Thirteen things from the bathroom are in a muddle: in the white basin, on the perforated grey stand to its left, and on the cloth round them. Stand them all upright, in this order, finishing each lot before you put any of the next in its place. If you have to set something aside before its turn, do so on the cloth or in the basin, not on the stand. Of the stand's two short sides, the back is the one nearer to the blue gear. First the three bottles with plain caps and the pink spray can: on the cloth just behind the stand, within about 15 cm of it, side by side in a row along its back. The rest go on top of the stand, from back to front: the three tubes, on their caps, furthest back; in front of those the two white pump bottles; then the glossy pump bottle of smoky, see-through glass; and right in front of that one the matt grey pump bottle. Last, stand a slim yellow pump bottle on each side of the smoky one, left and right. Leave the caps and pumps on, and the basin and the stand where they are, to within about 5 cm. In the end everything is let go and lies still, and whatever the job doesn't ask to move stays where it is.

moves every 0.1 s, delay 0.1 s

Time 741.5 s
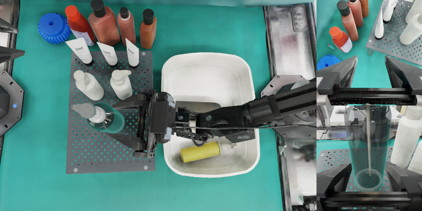C579 R478629268403521507508502600054 L435612304566571525537499407046

R495486496499499506490
R496486496499499505490
R496485497499500504490
R496486498499500504490
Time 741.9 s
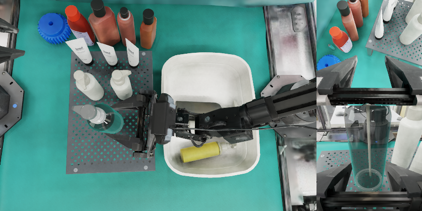C579 R478629267402519507507501600054 L435612304566571525537499407046

R497486496498499504490
R497486497499499503490
R497487497499500503490
R497486498499500503490
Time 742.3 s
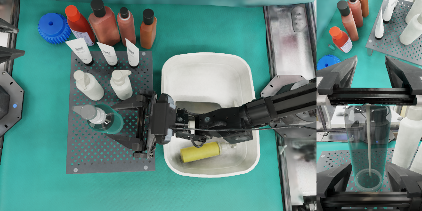C579 R478629267402519507507502600054 L435612304566571525537499407046

R498489499
R499491499
R499492499
R500493500
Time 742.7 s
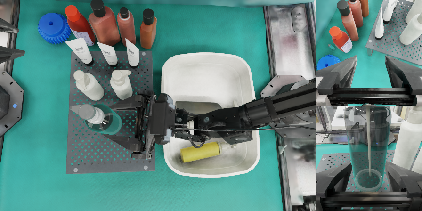C579 R477628267402518507507502600054 L435612304566571525537499407046

R501494500
R500495500
R500496500
hold
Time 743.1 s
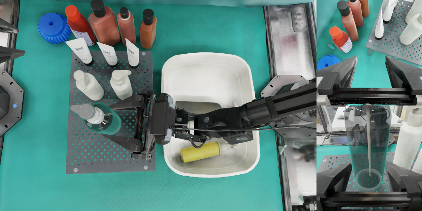C579 R477627267402517507507503600054 L435612304566571525537499407046

R500498499
R500498500
hold
hold
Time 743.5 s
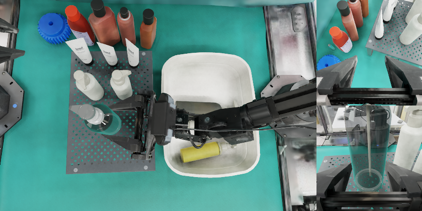C579 R477626267402517506507503600054 L435612304566571525537499407046

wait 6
R500502500
R500505501499500501490
R501509500
R501513500
R501519501
R502523501
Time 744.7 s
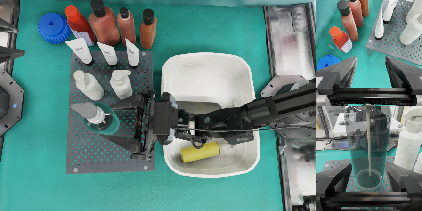C579 R477624266401513506507504600054 L435612304566571525537499407046

R502528500501500496490
R502529500501500496490
R502530501501500496490
R503528501500500496490
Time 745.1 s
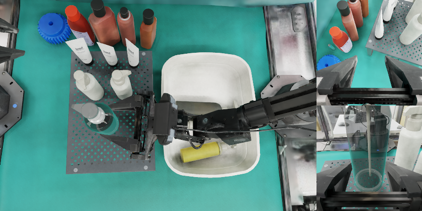C579 R476626267401511507507504600054 L435612304566571525537499407046

R504525500500500495490
R504522501501500495490
R503523501501500495490
R504523500501500495490
R504522501501500495490
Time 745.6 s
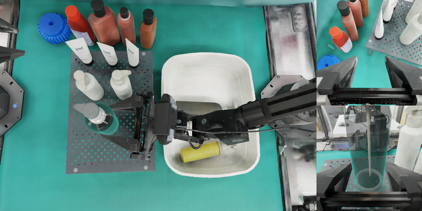C579 R476627267401511507507504600054 L435612304566571525537499407046

R503518499501499496490
R502511500
R502510500
R500500500500500500490
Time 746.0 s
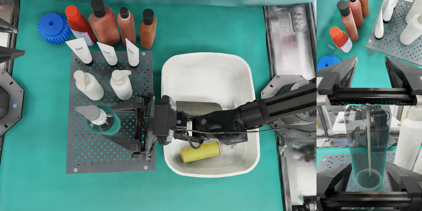C579 R477629267401513506507503600054 L435612304566571525537499407046

hold
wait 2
R500501500500500500514
R500501501500500500512
R500501501500500500510
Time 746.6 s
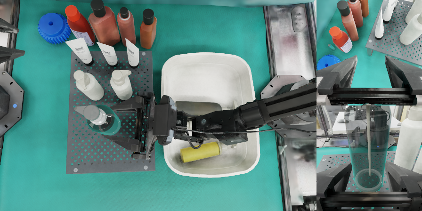C579 R477630267401513506507503600059 L435612304566571525537499407046

hold
hold
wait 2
R514497500
R529496499
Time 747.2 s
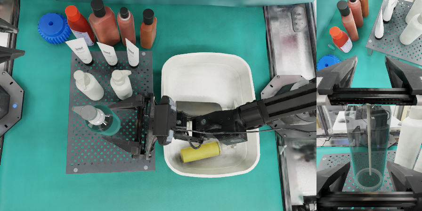C579 R478631267401513506507503600064 L435612304566571525537499407046

R539489497499500500500
R542485496498499499500
R535486498
R532491504498499493500
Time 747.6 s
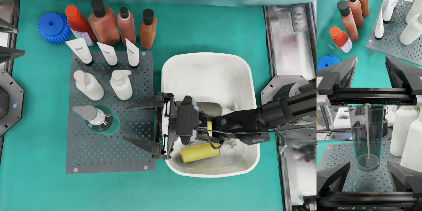C579 R490630266401516506507504600064 L435612304566571525537499407046

R531496509496498486500
R532498514494498482500
R531502519494498481500
R531508522494498480500
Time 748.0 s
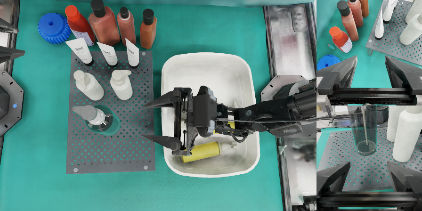C579 R501630269405532502505508600064 L435612304566571525537499407046

R532511523493498480500
R533514522493497481500
R534515521492497481500
R524511514495498487500
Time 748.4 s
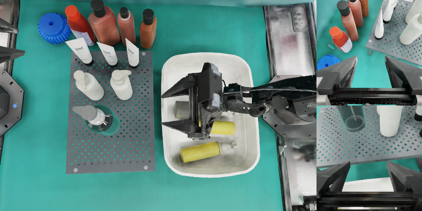C579 R512635276416554496505515599064 L435612304566571525537499407046

R524511513495497488500
R529514512494496486500
R525512512495497488500
R526514513494497488500
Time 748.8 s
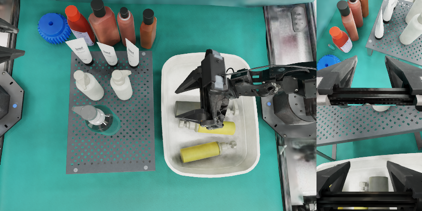C579 R521640281426566489505522597064 L435612304566571525537499407046

R530517511493495488500
R527514510493496489500
R527515508491497490500
R527517506491496490500
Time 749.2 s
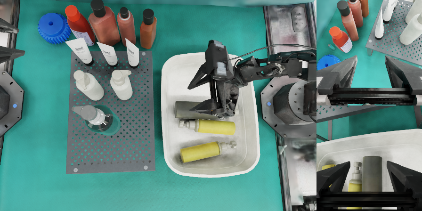C579 R530646284436575480503528596064 L435612304566571525537499407046

R525516506491497492500
R516510504494498494500
R509512499494499496500
R505515497495498496500
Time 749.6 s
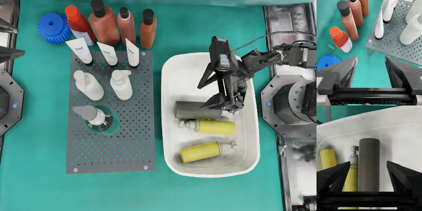C579 R537650286443578473503535594064 L435612304566571525537499407046

R504516497495499496500
R504515498496499496500
R503513497496499497500
R503512498496499498500
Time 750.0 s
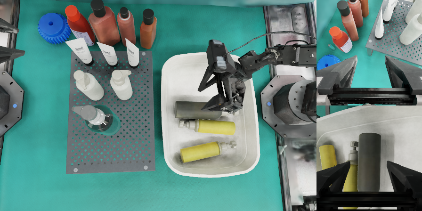C579 R539655286446578469503539592064 L435612304566571525537499407046

R503512498496499498500
R503511498496500497500
R503510498497500497500
R502507498
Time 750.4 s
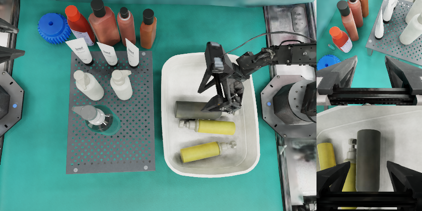C579 R539658285448578467503541591064 L435612304566571525537499407046

R502504498
R501503499
R501503499
R501503499
R501503499
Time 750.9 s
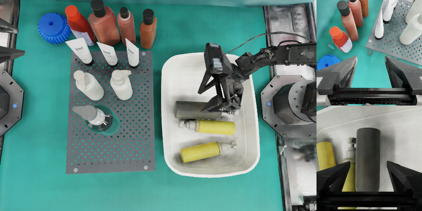C579 R539659285449579466503541591064 L435612304566571525537499407046

R501502499
hold
hold
hold
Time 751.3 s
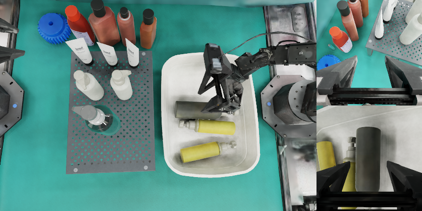C579 R540659285449579465503542591064 L435612304566571525537499407046

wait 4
R498504498
R496508496500501501500
R495511494
R494510492500501502500
R494511492
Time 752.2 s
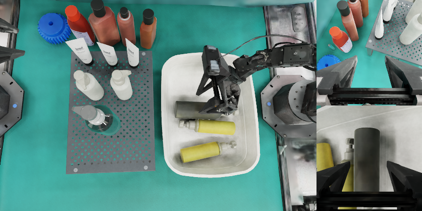C579 R538662284448578466504542591064 L435612304566571525537499407046

R493511492
R492512492
R493510493
R493506494
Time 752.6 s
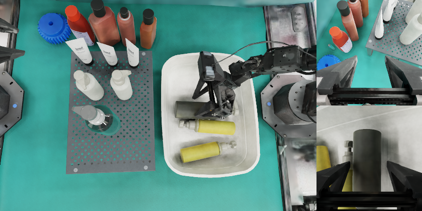C579 R536666282447578466504542590064 L435612304566571525537499407046

R493505495
R493504495
R491503495
R491502496
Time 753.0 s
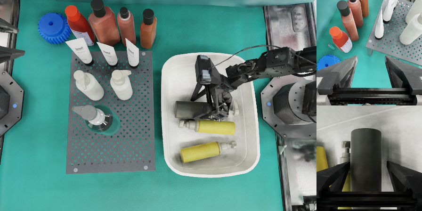C579 R535669281448578466505543590064 L435612304566571525537499407046

R491501497
R493500497
R494498497
R494497497
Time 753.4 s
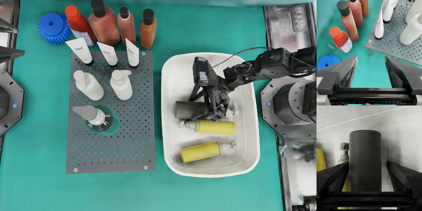C579 R534671281448578466506543590064 L435612304566571525537499407046

R495497497
R495496497
R495496497500499501460
R496497498500499501460
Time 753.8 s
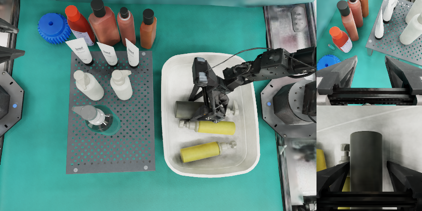C579 R534671280448578466505543590058 L435612304566571525537499407046

R498498500500500500460
R498498501500500500460
R498498500500501500460
R498498500
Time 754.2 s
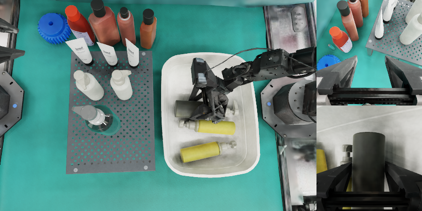C579 R533670280448578466504542591052 L435612304566571525537499407046

R499499500
hold
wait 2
R499488500
R499477501500498500490
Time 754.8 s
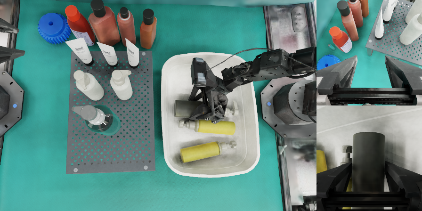C579 R533670280448578466506543590052 L435612304566571525537499407046

R497464499503494503490
R497458498505490505490
R496460497508486507490
R495464497511483508490
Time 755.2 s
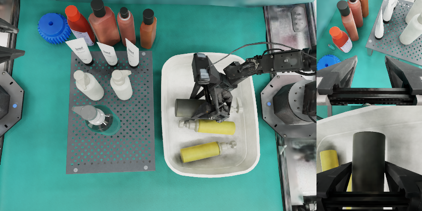C579 R532659279449578464498541591051 L435612304566571525537499407046

R494470496512482508490
R493472494512481509490
R491474494512482509490
R490474495513482509490
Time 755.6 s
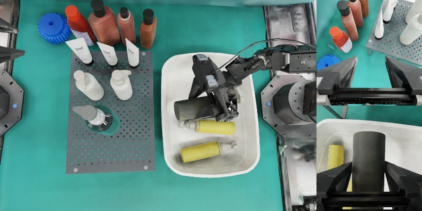C579 R530649277451579463475528593051 L435612304566571525537499407046

R488475494513481508490
R486475494513481508490
R483475494512481508490
R481476494512482507490
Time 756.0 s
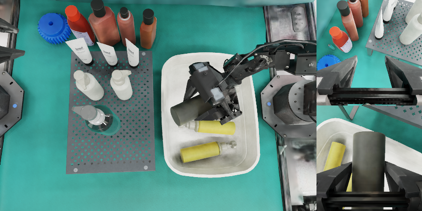C579 R527641275453581464453511587051 L435612304566571525537499407046

R478478493513482506490
R477480492513482506490
R475480491513482506490
R474480490514482505490
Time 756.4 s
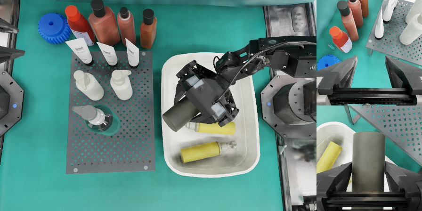C579 R520633272456583466434495575051 L435612304566571525537499407046

R472481488514482505490
R472481487514482505490
R472482487515483505490
R472481487516484505490
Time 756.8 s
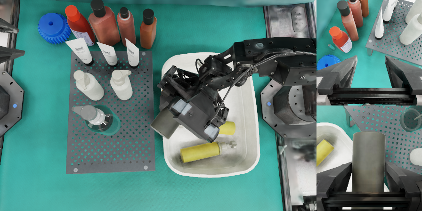C579 R511627267459587472420481557051 L435612304566571525537499407046

R475482485517485505490
R477482485517485505490
R481481485518486506490
R483481485519487506490
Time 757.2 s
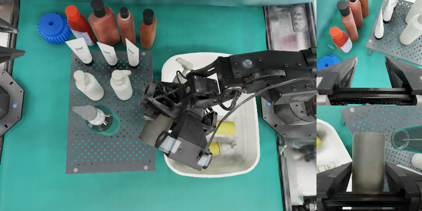C579 R504622262461590482412468535051 L435612304566571525537499407046

R486480484519488506490
R488480484519490506490
R489481484520490505490
R489483484520490505490
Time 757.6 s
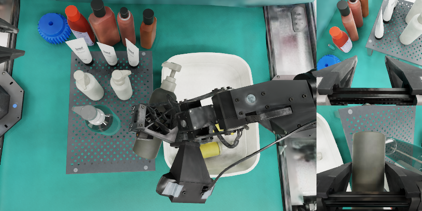C579 R500617256458591498410459513051 L435612304566571525537499407046

R489486483520491504490
R490489483521492503490
R489492482521492501490
R489494481521492500490
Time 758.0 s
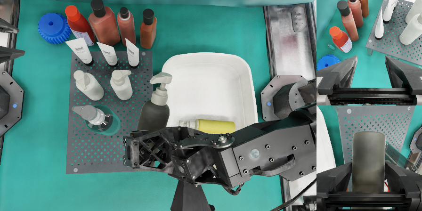C579 R498614249457589516410458492051 L435612304566571525537499407046

R488497481521492500490
R487498482522492500490
R485499485522492500490
R485497487522493500490
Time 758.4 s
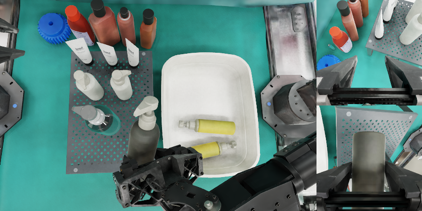C579 R494616242458584534410466474051 L435612304566571525537499407046

R483497491522494500490
R480497494523495500490
R477497499523496500490
R476496504523496500490
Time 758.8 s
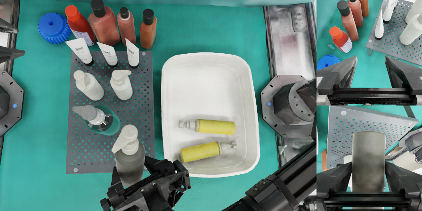C579 R489619238459575552411479460051 L435612304566571525537499407046

R474497509523497500490
R475497512522498501490
R482494510515499502490
R488496509510499502490
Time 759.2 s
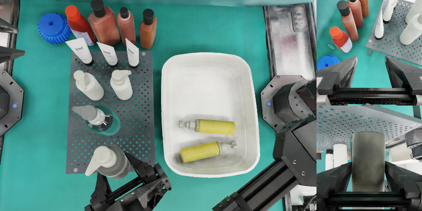C579 R481623240459561568412493453051 L435612304566571525537499407046

R490498509507499502490
R491500509506500502490
R492499509506500502490
R492496510505500503490
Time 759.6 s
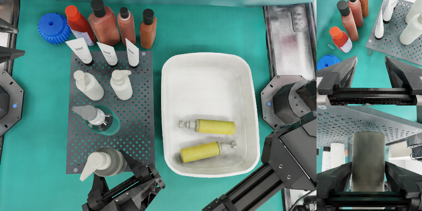C579 R479627241459556572412498452051 L435612304566571525537499407046

R492495510504500503490
R493496510504500502490
R494497510504500502490
R494496509504500502490
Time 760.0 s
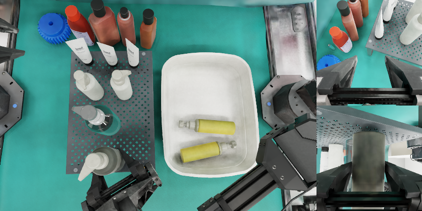C579 R478630242459554574412500452051 L435612304566571525537499407046

R495494509504500502490
R496493508503500502490
R496489507502500503490
R497490507502500503490
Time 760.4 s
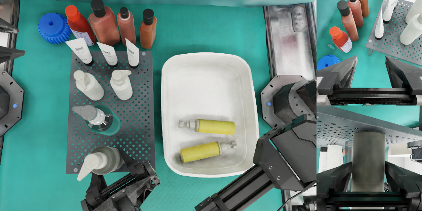C579 R477631242459553574413500451051 L435612304566571525537499407046

R497490507502500502490
R497490508
R498491506
R499492504
R500494501
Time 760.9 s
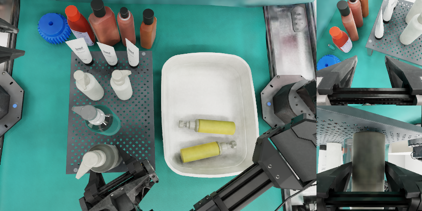C579 R476630244459551575412500452051 L435612304566571525537499407046

R501494500
R501495500
R501494500
R500493500
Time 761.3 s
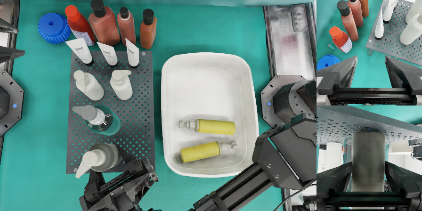C579 R476630244459550576412501452051 L435612304566571525537499407046

R500495500
R500496499
hold
hold
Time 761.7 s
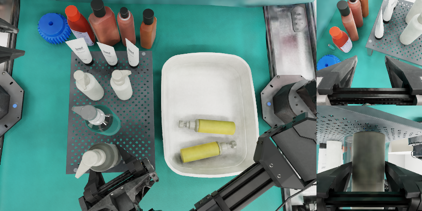C579 R476629244458551576412500452051 L435612304566571525537499407046

R500498499
hold
hold
hold
hold
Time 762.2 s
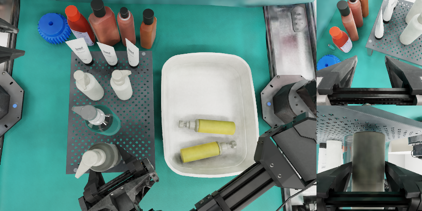C579 R476629244458550576413500452051 L435612304566571525537499407046

R499504500501500500490
R498506500
R498509500503500500490
R498512499
R499516499
R499517499
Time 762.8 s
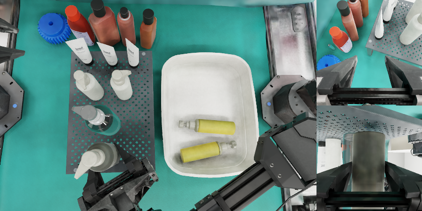C579 R476628244457549576413499451051 L435612304566571525537499407046

R500520499
R500522499
R500522499
R500519499
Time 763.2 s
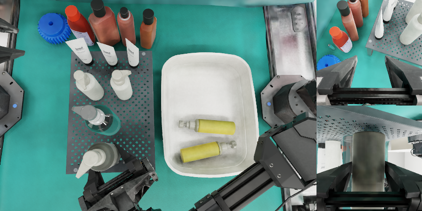C579 R476629244457549576413499451051 L435612304566571525537499407046

R500517499
R500516499
R500516499
R500517499
R500513499
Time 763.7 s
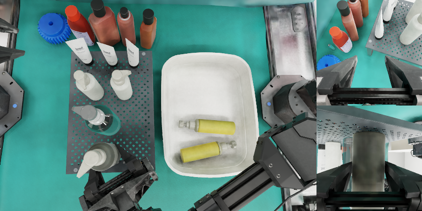C579 R476631245457549576413499452051 L435612304566571525537499407046

R500510500
R500510500
R500509500
R500500500500500500490
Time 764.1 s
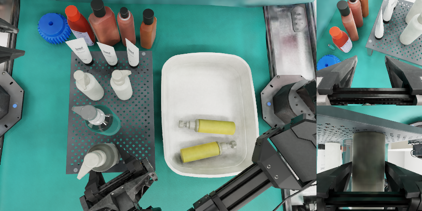C579 R476631244457547577413500451051 L435612304566571525537499407046

R500500500
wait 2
R500501501500500499515
R500501501500500500515
R500501500500500500512
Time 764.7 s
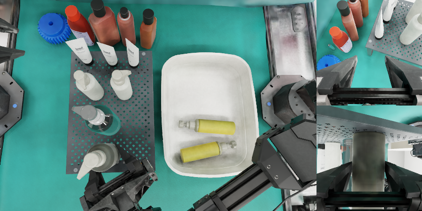C579 R476631244457547577413500451058 L435612304566571525537499407046

hold
hold
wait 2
R503496495
R506494491
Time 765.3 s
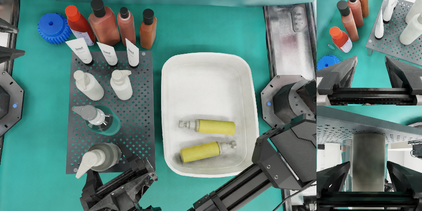C579 R476632244457547577413500451064 L435612304566571525537499407046

R508490486
R509488480
R511486475
R511485475
